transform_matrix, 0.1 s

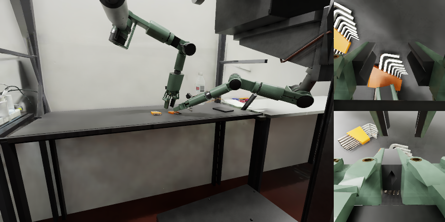R 447 49 26, 68 57 -45, 62 -79 -7, 0. L 503 71 37, 26 13 -96, 45 -90 0, 40. Camera -377 448 226, 90 -37 -23, -38 -92 0
right matrix: 0.393 0.615 0.683 0.447 0.231 -0.785 0.574 0.049 0.890 -0.068 -0.451 0.026; gripper: 0.000
left matrix: 0.856 0.446 0.262 0.503 0.427 -0.895 0.126 0.071 0.291 0.004 -0.957 0.037; gripper: 0.040

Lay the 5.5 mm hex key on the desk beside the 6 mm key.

right matrix: 0.396 0.613 0.684 0.448 0.227 -0.787 0.574 0.051 0.890 -0.072 -0.451 0.024
left gripper: 0.039
